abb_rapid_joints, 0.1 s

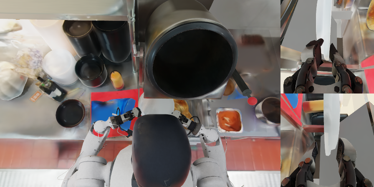R joints -115 -57 100 -121 -149 2 -51, 313 -147 192, 50 87 -1, 0 1 100, 41. L joints 99 -61 -78 -114 154 6 46, 326 54 191, 39 -92 7, 2 -6 -100, 12. Camera 74 49 1256, 33 0 -94, 2 -100 1
T_ROB_R: MoveAbsJ [-114.6,-56.9,100.3,-120.8,-148.6,1.7,-51.3], vmax, fine, tool0;
T_ROB_R: g_MoveTo 41.0;
T_ROB_L: MoveAbsJ [99.1,-61.3,-77.7,-113.5,154.0,6.2,45.9], vmax, fine, tool0;
T_ROB_L: g_MoveTo 11.9;

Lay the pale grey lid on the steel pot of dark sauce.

T_ROB_R: MoveAbsJ [-113.7,-56.6,99.0,-120.7,-148.7,1.5,-50.1], vmax, fine, tool0;
T_ROB_R: g_MoveTo 35.0;
T_ROB_L: g_MoveTo 0.0;
